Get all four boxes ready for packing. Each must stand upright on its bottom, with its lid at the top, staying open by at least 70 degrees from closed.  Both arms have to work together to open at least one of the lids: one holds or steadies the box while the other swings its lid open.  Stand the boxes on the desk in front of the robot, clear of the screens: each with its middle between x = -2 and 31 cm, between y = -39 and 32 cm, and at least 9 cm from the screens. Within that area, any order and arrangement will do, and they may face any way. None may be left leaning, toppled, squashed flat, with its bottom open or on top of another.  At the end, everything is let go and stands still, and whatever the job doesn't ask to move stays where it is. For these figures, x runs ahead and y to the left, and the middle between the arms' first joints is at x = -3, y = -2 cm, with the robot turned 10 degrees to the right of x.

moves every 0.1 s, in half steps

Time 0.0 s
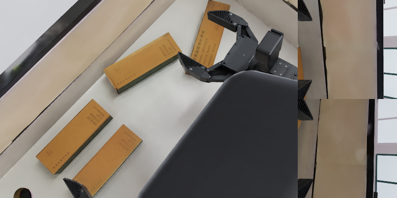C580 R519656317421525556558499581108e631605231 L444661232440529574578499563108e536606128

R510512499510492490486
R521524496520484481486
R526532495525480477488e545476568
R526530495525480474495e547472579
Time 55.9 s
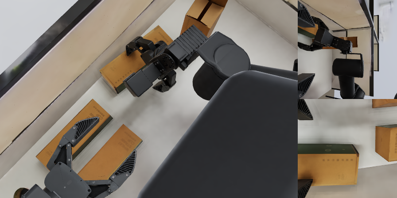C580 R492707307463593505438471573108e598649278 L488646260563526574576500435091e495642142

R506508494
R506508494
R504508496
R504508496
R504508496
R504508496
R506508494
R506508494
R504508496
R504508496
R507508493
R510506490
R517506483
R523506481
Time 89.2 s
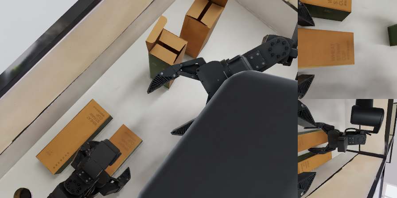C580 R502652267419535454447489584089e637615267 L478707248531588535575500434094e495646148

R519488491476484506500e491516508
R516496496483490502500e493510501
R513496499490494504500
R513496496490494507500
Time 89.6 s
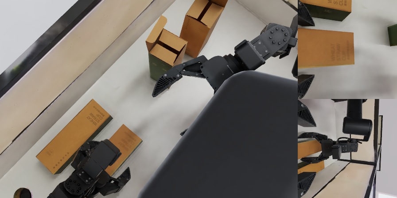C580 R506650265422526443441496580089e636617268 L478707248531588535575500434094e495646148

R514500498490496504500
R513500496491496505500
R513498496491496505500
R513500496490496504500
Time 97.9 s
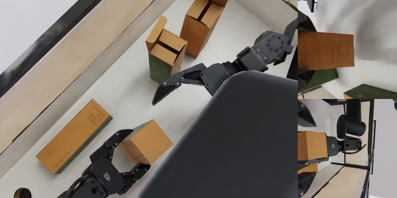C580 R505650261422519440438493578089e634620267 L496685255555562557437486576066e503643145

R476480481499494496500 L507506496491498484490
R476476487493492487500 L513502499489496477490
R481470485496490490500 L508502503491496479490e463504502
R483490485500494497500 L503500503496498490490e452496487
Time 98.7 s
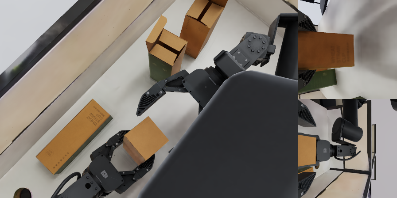C580 R499648256427522436434500575089e630625273 L498686255562557554435500576066e494643144

R490510493 Le473492489
R490510493
R493506496
R496502501
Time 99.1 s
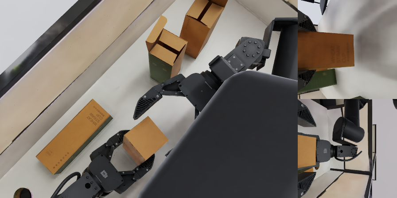C580 R497649254427522436434500575089e629626273 L498686255562557554435500576066e492642143

hold
hold
hold
hold
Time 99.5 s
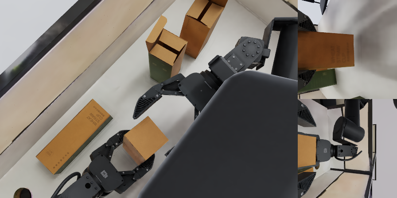C580 R497649254427522436434500575089e629627273 L498686255562557554435500576066e492642143

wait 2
R493506493500500500495
R488510484500500500495
R486512480499500501490
R486512480499500501490
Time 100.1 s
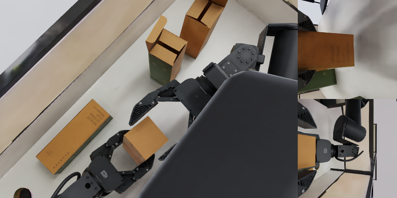C580 R495652252426522436434500575082e628628273 L498686255562557554435500576066e491642142

R492506488499498501490
R497500494500498500490
R500498497500500500490
R500498497500500500490
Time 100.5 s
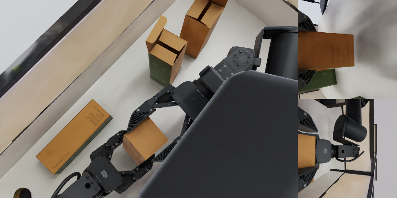C580 R494652251427522436434500575069e627629273 L498686255562557554435500576066e491642142

R500498497500500500490
R500496497500500500490
R501494499500500500490
R501490499500500503495
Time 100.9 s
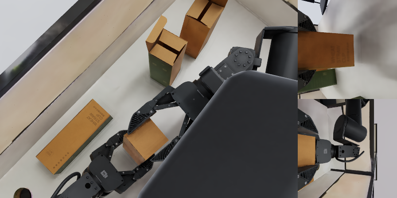C580 R494652251427522436434500575065e627629273 L498686255562557554435500576066e491642142

R503488500499498501495
R501486501500498500495
R501484501500500503505 L497504500
R503480503497500506500 L496504498
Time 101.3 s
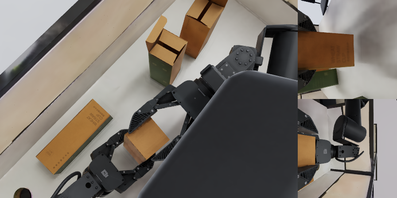C580 R495651251427522436434501575065e627629273 L498685256562557554435499576066e491642143

R504478502491500511500 L497506497
R504474504488500517500 L496508496
R506468506484500521500 L494510494
R508464509480498525500 L494512494
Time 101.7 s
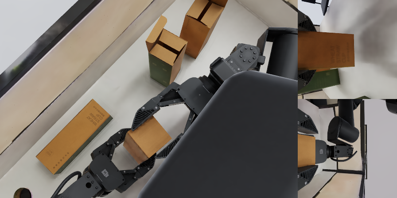C580 R496647252425508434434500575065e627629270 L499684256563556554435499576066e491642143

R511464512478500529500 L493514493
R514482515480500525500 L494506497
R517486515478500523500
R518486516477500525500
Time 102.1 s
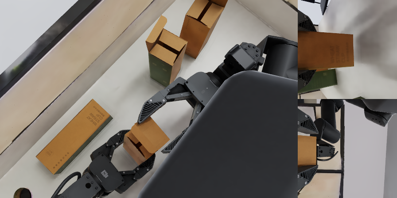C580 R499642255426482435434499575065e624633265 L498685255562557554435500576066e491642143

R519490517475500526500
R519494517475500526500
R510498510487500515500
R508502509488500514500
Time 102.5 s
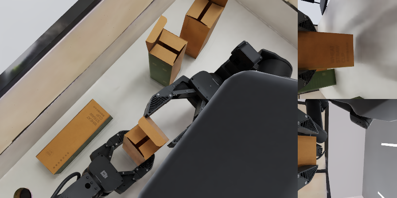C580 R503640259431462439434500575065e618637262 L498686255562558553435500576066e491642142

R515498513484500518500
R512502510485500517500
R507502504493500510500
R506504506493500507500e491508514
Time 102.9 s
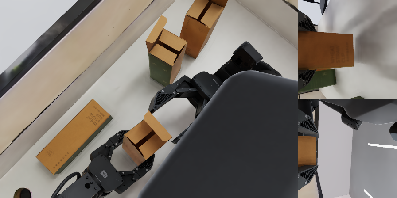C580 R505640260435451443434499575064e614640260 L498686255562558553435500576066e491642142

R510504507488500511500e487512518
R511506509488498514500
R510506507490498512500
R506506503494498508500
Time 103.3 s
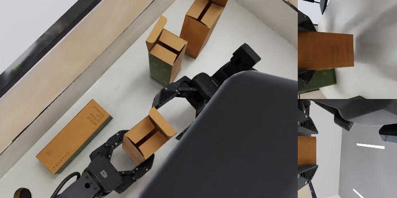C580 R507640263440440447434500575064e611643262 L498686255562557554435500576066e491642143

R503504500e498502516
Re504498518
R501504499
hold
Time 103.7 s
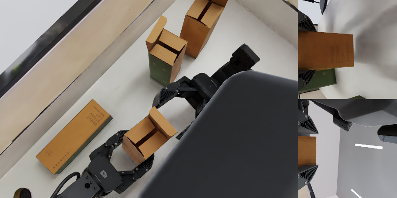C580 R507640263441439448434499575064e610643264 L498686255562558554435500576066e491642143

hold
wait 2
R501502499499500499526
R501502499499500499526
R500500500500500500520
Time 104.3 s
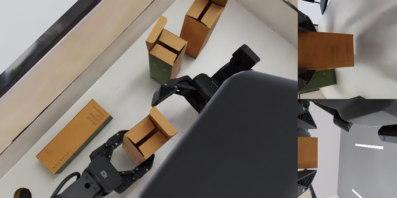C580 R508641263441439447434500575085e611643264 L498686255562557554435500576066e491642143

R499498501500500500507
hold
hold
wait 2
R508498509
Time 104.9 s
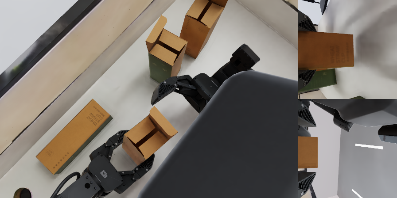C580 R508641263441439447434500575089e611643264 L498686255562557554435500576066e491642143

R518500516
R530494526
R539484535
R526492522517508503500e523484528 L491492520503486494490
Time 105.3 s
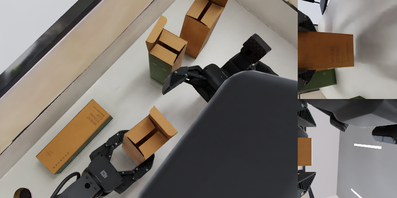C580 R513639268440440447435498576089e615640267 L497685256561557555433500574066e492642143

R513504505531516506500e508494517 L479486539506474489490
R504510499534516504500 L476484550506468489490
R501512501534518501500 L476488556505466490490
R500510503535518500500 L484492565506468492490
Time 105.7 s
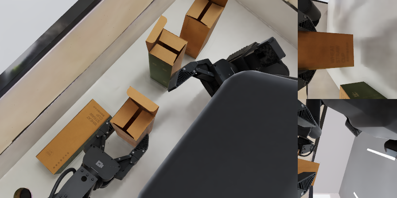C580 R514641267435453440444477579089e617639268 L492683267550550570418502557066e500645147

R497510503533518497500 L490500570506470494490
R498504504520512498500 L497502547503482497490
R496504501519510493500 L503508544501482499490
R492508497524512488500 L500518561501474501490
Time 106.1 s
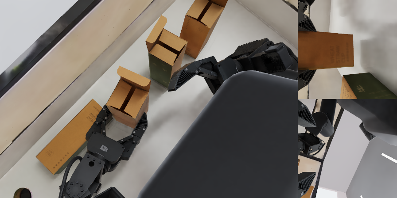C580 R513643267428467439449465578089e619637266 L490684279537548579409501542066e507647153

R496506501519510491500 L510514551501482499490
R494504500516508488500 L512520539503482500490e498502504
R489506497519508482500 L505530537503476503490e496500496
R493504498516506482500 L516534526500484500490
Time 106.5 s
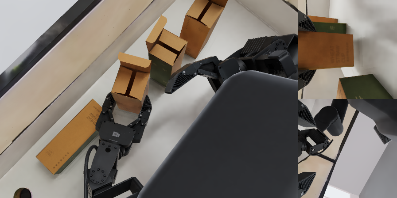C580 R511644266422484439449460576089e624633262 L491688288523547585404499527066e509648156

R490504498513504476500 L512528513500492497490
R486506494514504468500 L507526504
R489504491507502463500 L500520500e472502491
R495504491500500462500 L497514500e468502489
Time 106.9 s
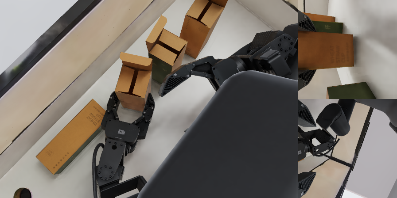C580 R508646265420504441443467575089e629626261 L492692289521546586403501524066e509648156

R499508493491500464500 L499508499
R503508494485500467500 L504504499
R509510497482500475500
R508508500482500484500
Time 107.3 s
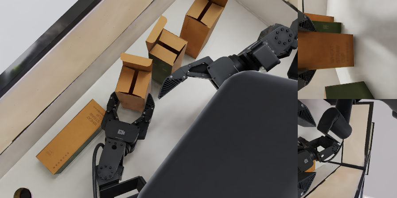C580 R508648264422517439437491577089e634620263 L492693289521547586403500524066e507648156

R510512502481500483500
R507508502489500488500
R503502500
Le490500495
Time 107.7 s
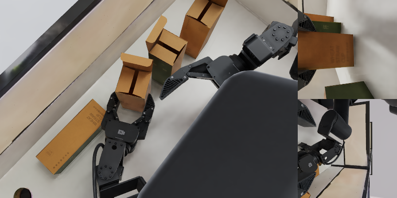C580 R509650264423518438437500578089e634619264 L492693289522547586403500524066e507648155

Le490500495
hold
hold
hold
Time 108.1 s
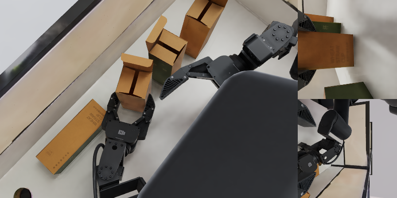C580 R509650264423518438437500578089e635619264 L492693289522547586403500524066e506648155

L497500500499500501529
L499500501500500500529
L500498500501500501524
L499500499500500500510
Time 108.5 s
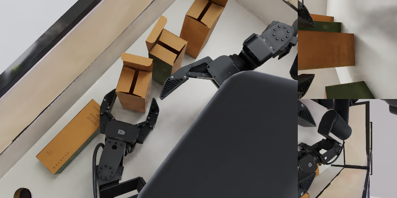C580 R509650264423518438437500578089e635619265 L492693289521547586403500524094e506648155

hold
hold
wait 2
L496494490
L495490480
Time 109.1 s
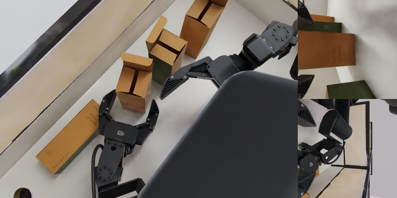C580 R509650264423518438437500578089e635619265 L492692288522546586403500524095e506647154

L490480457
L486472442
L488480456
L480492467510510507500e501486477
